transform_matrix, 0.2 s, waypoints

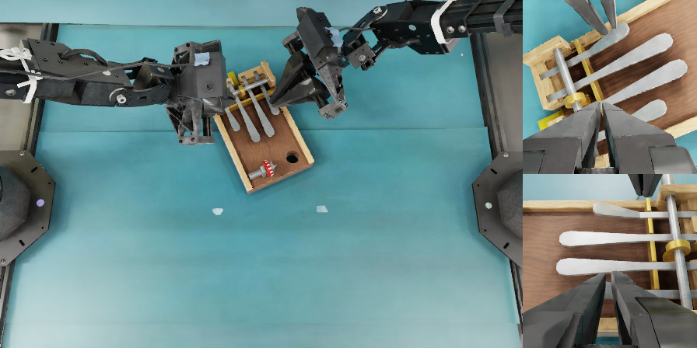R 179 -24 73, -35 77 -53, 91 41 0, 0. L 171 57 91, 25 -65 -72, -96 -6 -28, 0. Camera -134 -1 685, 28 1 -96, 1 -100 0
right matrix: -0.213 0.913 -0.347 0.179 0.486 0.407 0.773 -0.024 0.847 -0.004 -0.531 0.073; gripper: 0.000
left matrix: -0.142 -0.957 0.251 0.171 -0.760 -0.057 -0.647 0.057 0.634 -0.283 -0.720 0.091; gripper: 0.000

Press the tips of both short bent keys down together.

right matrix: -0.216 0.910 -0.354 0.176 0.487 0.415 0.768 -0.024 0.846 -0.007 -0.533 0.072
left matrix: -0.006 -0.957 0.289 0.158 -0.667 -0.212 -0.715 0.057 0.745 -0.197 -0.637 0.094
